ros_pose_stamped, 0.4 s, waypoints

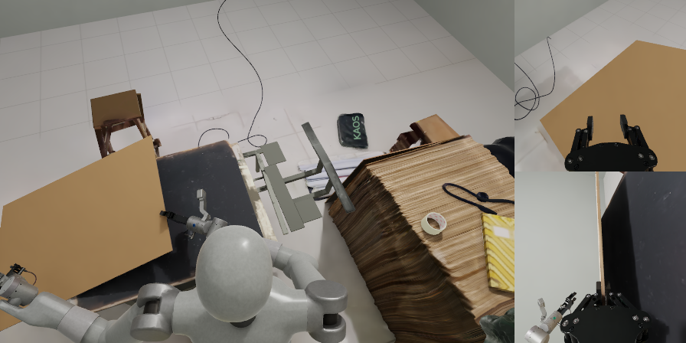R 405 339 130, 37 90 -22, 9 -27 -96, 5. L 160 867 138, 34 71 -62, 90 -43 0, 44. Camera -98 -23 1304, 52 -2 -86, -1 -100 2
right_pose: {position: {x: 0.4046, y: 0.3388, z: 0.1302}, orientation: {x: -0.777, y: 0.079, z: -0.179, w: 0.599}}
right_gripper: {position: 0.0050}
left_pose: {position: {x: 0.1595, y: 0.8669, z: 0.1379}, orientation: {x: -0.761, y: -0.483, z: -0.367, w: 0.231}}
left_gripper: {position: 0.0436}

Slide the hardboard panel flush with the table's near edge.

right_pose: {position: {x: 0.4045, y: 0.3388, z: 0.1302}, orientation: {x: -0.777, y: 0.080, z: -0.179, w: 0.598}}
right_gripper: {position: 0.0000}
left_pose: {position: {x: 0.1290, y: 0.8590, z: 0.2061}, orientation: {x: -0.758, y: -0.481, z: -0.373, w: 0.234}}
left_gripper: {position: 0.0701}
